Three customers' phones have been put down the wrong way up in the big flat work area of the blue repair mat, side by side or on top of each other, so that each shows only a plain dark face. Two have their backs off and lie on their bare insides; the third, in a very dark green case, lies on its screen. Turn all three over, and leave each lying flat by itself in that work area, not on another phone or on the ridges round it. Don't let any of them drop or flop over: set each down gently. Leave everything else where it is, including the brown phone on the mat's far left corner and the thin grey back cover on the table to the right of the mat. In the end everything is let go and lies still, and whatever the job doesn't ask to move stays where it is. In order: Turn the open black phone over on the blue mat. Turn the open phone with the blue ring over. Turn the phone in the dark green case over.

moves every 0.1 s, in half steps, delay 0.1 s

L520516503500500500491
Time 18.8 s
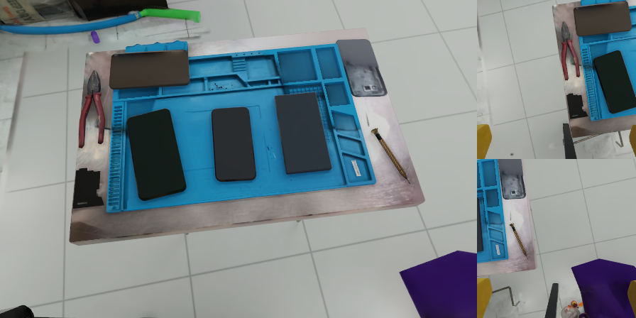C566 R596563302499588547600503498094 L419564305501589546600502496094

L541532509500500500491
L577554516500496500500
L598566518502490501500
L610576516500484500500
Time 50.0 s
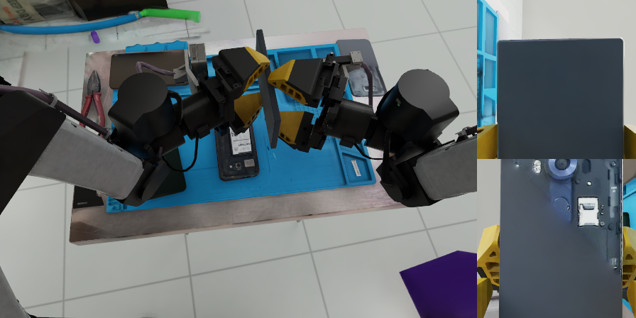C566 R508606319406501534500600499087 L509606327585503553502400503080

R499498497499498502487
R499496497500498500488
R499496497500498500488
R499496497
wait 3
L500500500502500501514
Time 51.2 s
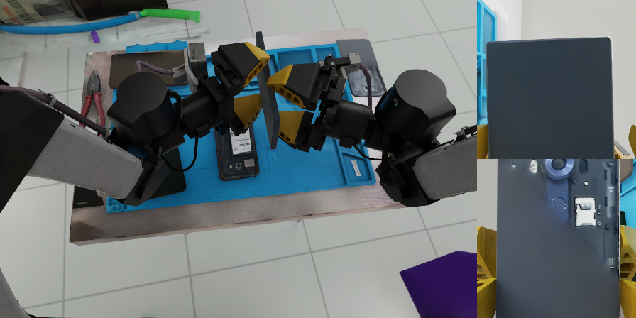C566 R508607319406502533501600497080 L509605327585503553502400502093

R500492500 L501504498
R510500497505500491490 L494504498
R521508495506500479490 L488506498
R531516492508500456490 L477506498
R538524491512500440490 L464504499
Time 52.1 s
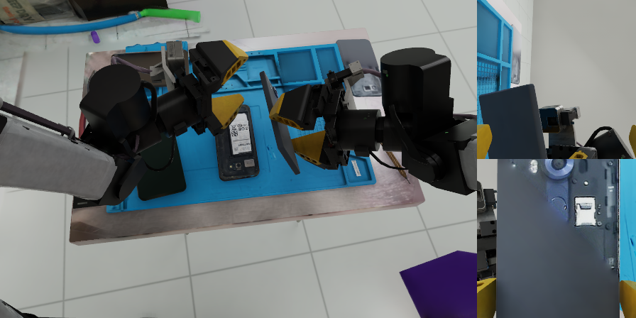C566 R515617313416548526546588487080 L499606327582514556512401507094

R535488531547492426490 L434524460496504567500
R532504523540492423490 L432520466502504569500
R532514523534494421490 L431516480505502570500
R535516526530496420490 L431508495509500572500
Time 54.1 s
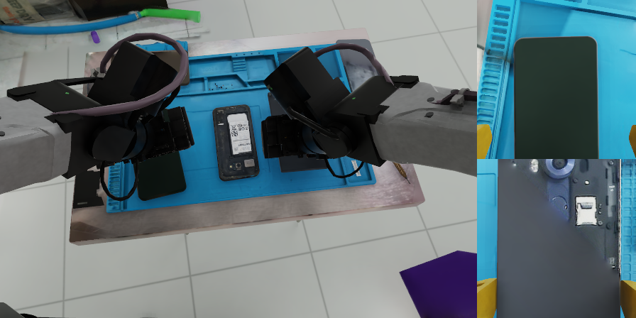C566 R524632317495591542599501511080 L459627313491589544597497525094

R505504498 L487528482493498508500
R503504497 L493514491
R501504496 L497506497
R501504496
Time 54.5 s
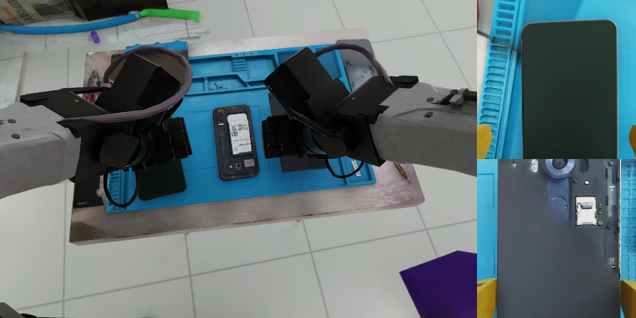C566 R524632317495591542599500511080 L458631311487590541597502525094

R503504497
R503504497
R501502496
hold
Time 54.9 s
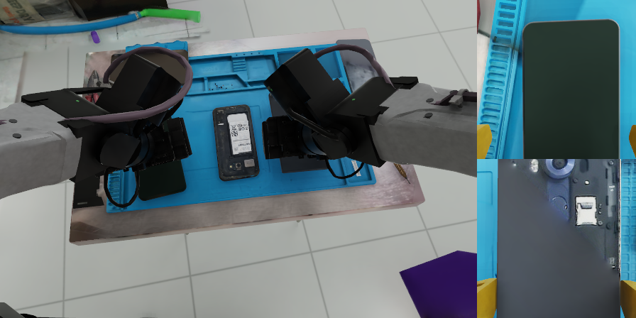C566 R524633317495591542599500511080 L458631310487590541597502526094

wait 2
R500508500 L506506502
R500516500 L509514504
R500522500 L509518505
R501526498 L504518506
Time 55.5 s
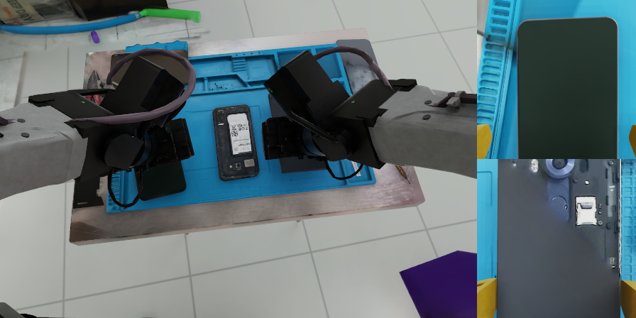C566 R524634317495590542599501511080 L459633311487590541597502525094

R501524498 L502518507
R499522497 L502518507
R499520497 L500516506
R501520498 L500512504
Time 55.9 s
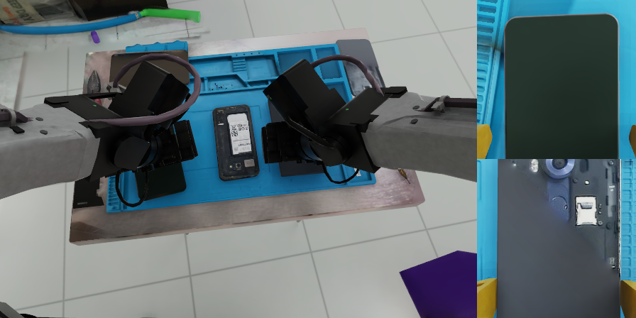C566 R524637317495590542599501511080 L459636312487590541597502525094

R501516498 L500510504
R502514494 L500510506
R502514494 L499510504
R502514494 L499508504
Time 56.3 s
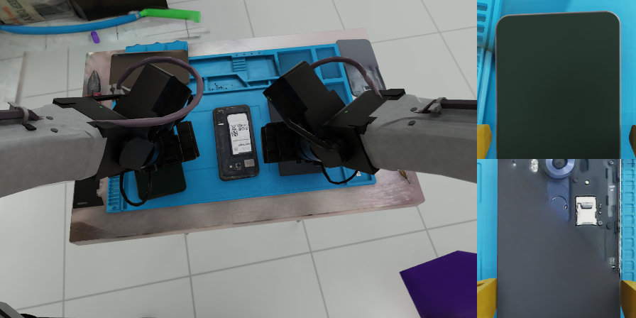C566 R524638318494590543599501511080 L460638313487590541597502525094

R502514494 L499504504
R502514494 L499502504
R502514494
R502514494 L499498504
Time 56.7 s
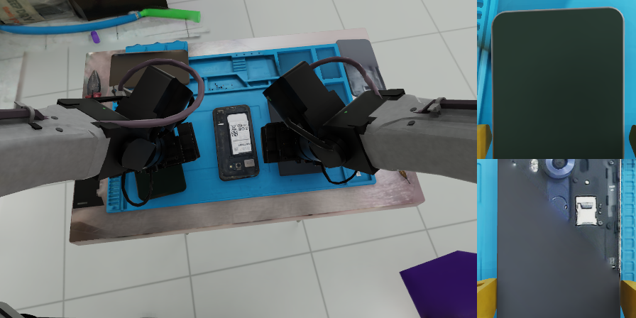C566 R524638318495590543599501511080 L460639313487590541597502525094

R502514494 L499498504
R502512494
R502512494
R502510494
R502510494
R502510494
R502510494
R502510494
R502510494
R502510494
R502510494
R497496503499500502514 L502500501500500500460
R489482511500500504514 L502500501500500500460
R489480511500500504511 L502500501500500500460
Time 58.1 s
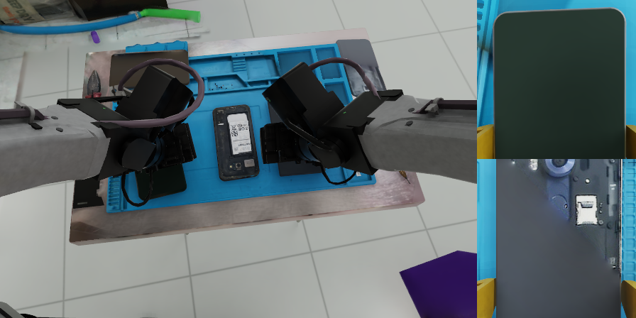C566 R525638318496590543599500510087 L460639313487590541597503525082

R485480511502498505500 L501500503500500500460
R479472516503498508500 L501500503500500500460
R476464519507498509500
R476456519507498509500 L501488503
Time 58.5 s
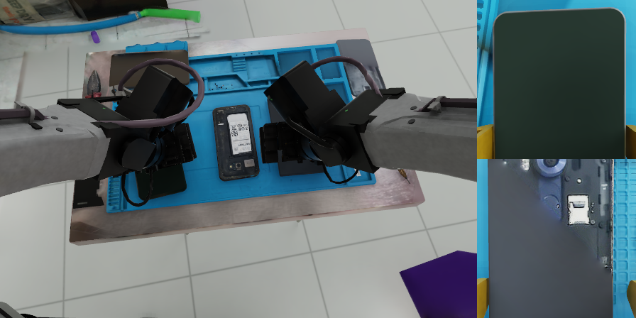C566 R525638318496590543599499510093 L460639313487590541597503525082

R478448519507498509500 L501476503
R480436520507500509500 L503448503504502491490
R479426522509500510500 L506424507507502481490
R478404524510500514500 L512412513514504458490
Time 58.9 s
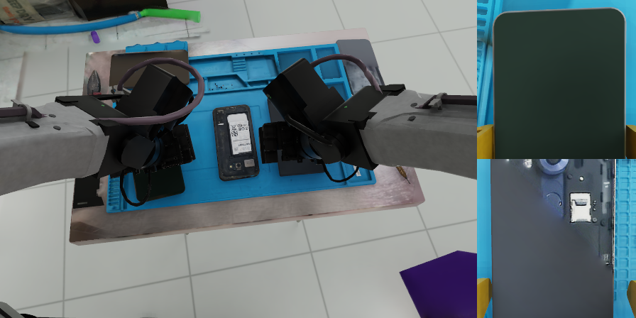C566 R525637317497591541599499511093 L459637311487591538597503525082

R478382524513500518500 L517412522519504439490
R467366524512500543500 L520426514519508428490
R459358525512502564500 L522444493510514427490
R449370515506502579500 L534452485509518426490
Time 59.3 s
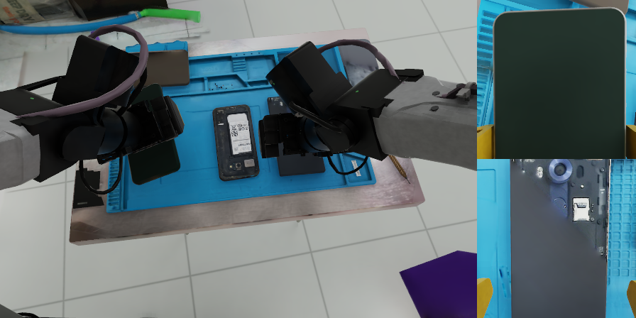C566 R524629318490591540599506511093 L459625316511587549593473527082

R443394493499500583500 L543446488510518423490
R437426470490496582500 L551442489513518420490
R431438461488496583500 L554442488512518417490
R430440459485496584500 L556446487510518416490
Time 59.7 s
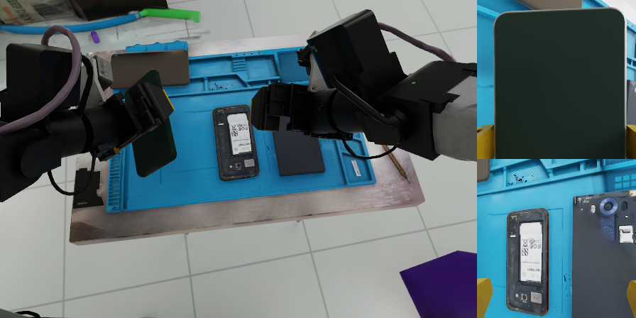C566 R516619319456579542589544511093 L462620318542572555578440520082

R432436459485496584500 L558448483506520417490
R434436460483496584500 L558456481503520418490
R436440459482496581500 L558470477497522418490
R437446457478494580500 L555478474492522420490
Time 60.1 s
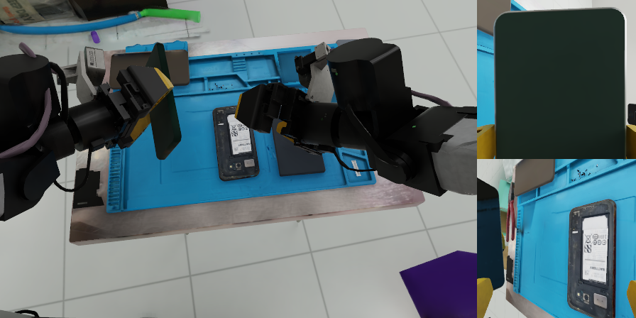C566 R505614316426554541563577511093 L469611323568539562548412503082

R440462456474494576500 L549484473487522422490
R440484450467490571500 L545488476480520435490
R436488448466488568500 L544496480474518450490
R439488453469490554500 L532496482477514470490
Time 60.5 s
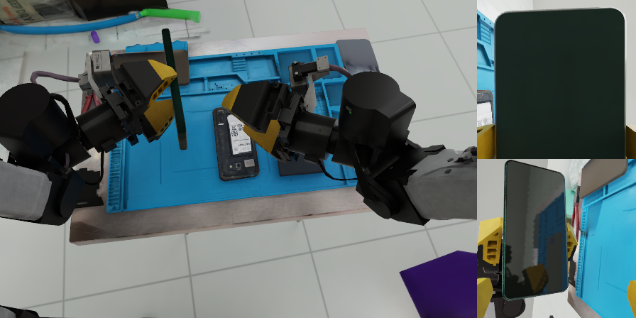C566 R495608313410517539523597512093 L476606323580507559513401495082

R443486459471492543500 L522492483485512484490
R461482474479496526500 L513486488495510492490
R480480490486498514500 L511484489500508494490
R492474503495502509500 L511484489503508497490
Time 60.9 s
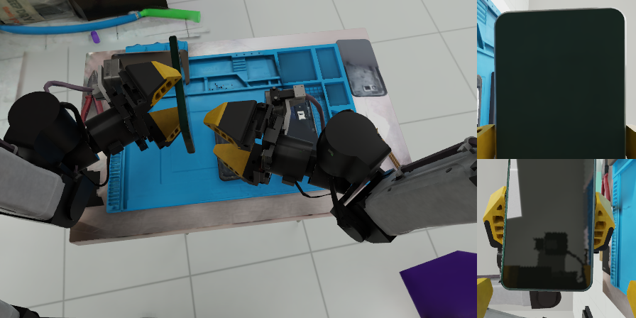C566 R487610306406503533503600501093 L478607323582505557503400504082

R492470503499502508500 L511486489503508497490
R492470503502502507500 L510488491505508498490
R492470503502500507500 L507488492504506500490
R493470502504500506500 L503492497
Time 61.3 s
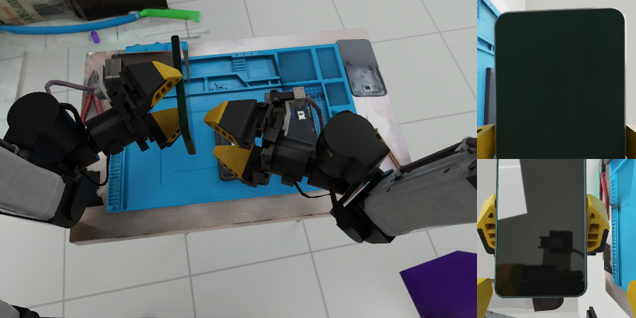C566 R487610306406503534502600497093 L479606321584503555502400503082

R493470502504500506500 L503494499
R493470502507500505500 L501492503
R494472504507500505500 L501490503
R497476503505500504500 L499492502
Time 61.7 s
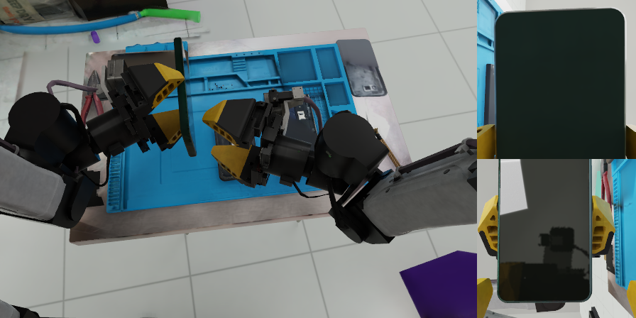C566 R486609306406502534501600497093 L479607321584504554502400504082

R499486502 L499492502
R500496500 L499494502
L499496502
hold
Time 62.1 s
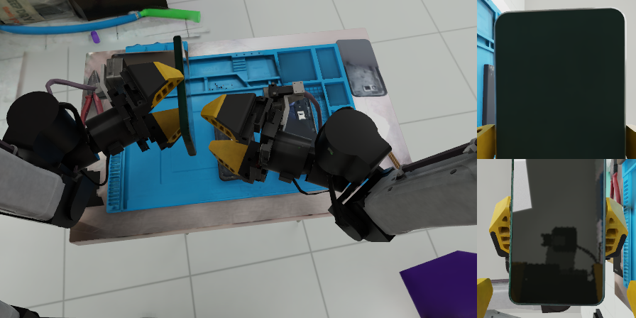C566 R486606307406500534500600499093 L479606321584503554502400503082

hold
hold
R488500508
R476498519500496500500
R473498520
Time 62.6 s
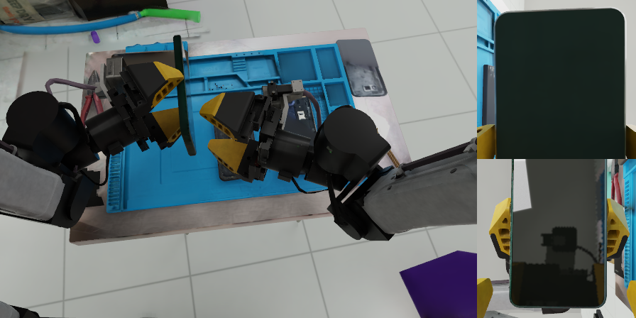C566 R485605308406499534499600499093 L479606321584503554502400502082

R477510515497496497500
R487528506494496493500
R492532499494496493500
R495532496495496496500
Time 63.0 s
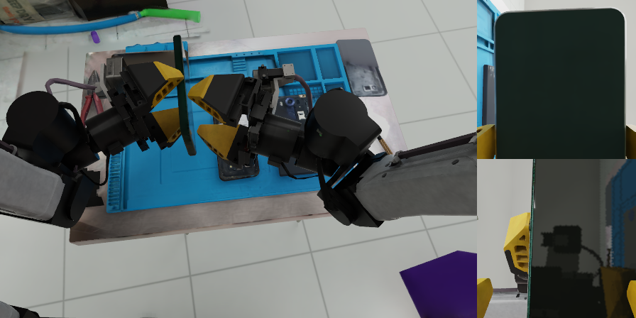C566 R482601311406498534498600501093 L479606321584503554502400502082

R497534497496496494500
R497534497496496494500
R497534497496496494500
R497528497495496496500
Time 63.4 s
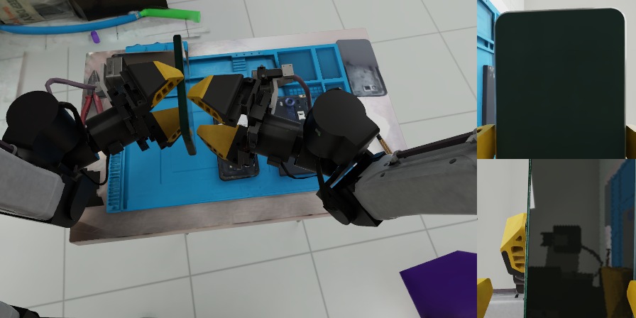C566 R482603311406498533498600500093 L479605321584503554502400502082

R499516497
R499506497
hold
hold
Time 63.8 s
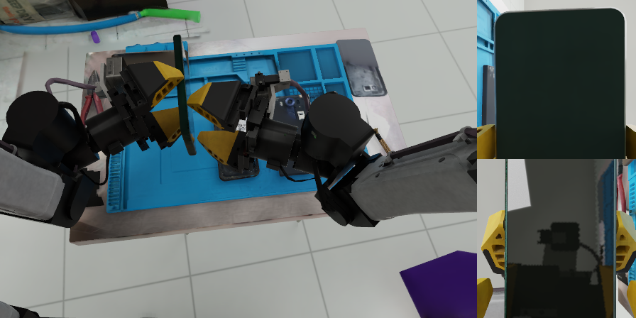C566 R482605310405500532500600499093 L479605321584503554502400502082

hold
R493498506
R487498512
R483498517
R482504514
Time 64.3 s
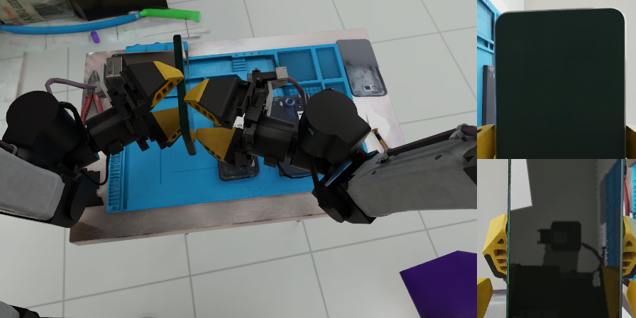C566 R480605312405500532499600499093 L479605321584503554502400502082

R486504510
R489504507
R493504502
R496506500
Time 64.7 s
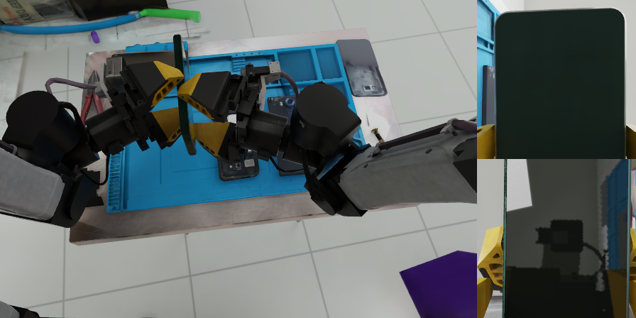C566 R478605314405499532499600500093 L479605321584503554502400502082

R496506499
R496506499
R498504499499502497476
R498504499499502497476
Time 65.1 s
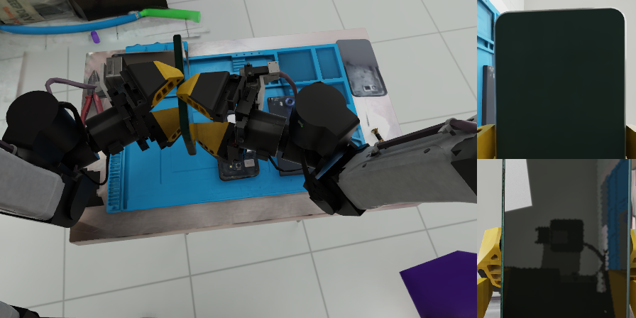C566 R478605314405500531500600499087 L479605321584503553502400502082

R498498499500500500488
R498498499500500500488
R499498497500500500488
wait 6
L500502500500500500514
L500502500500500500512
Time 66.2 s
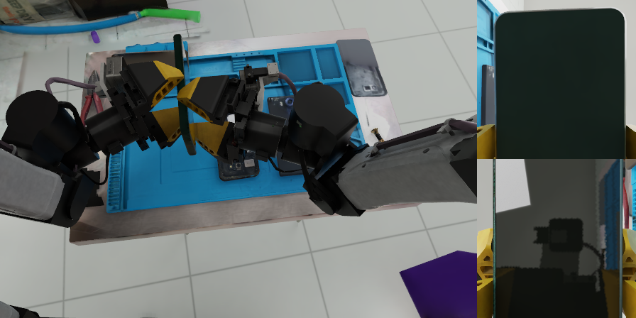C566 R478606314405501532500600498082 L479605321585503553502400502083

L500502500500500500510
R503490503
R505490504
R505492504
R505492504 L494504500
R505492504 L488502498
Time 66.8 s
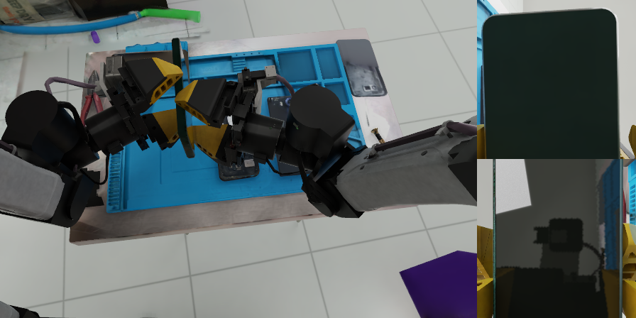C566 R477607313405502531501600497082 L479605321585502553502400501093

R505494504 L481504495
R505494504 L473504492
R496504499504502491490 L448502485
R488514491504502478490 L426500474
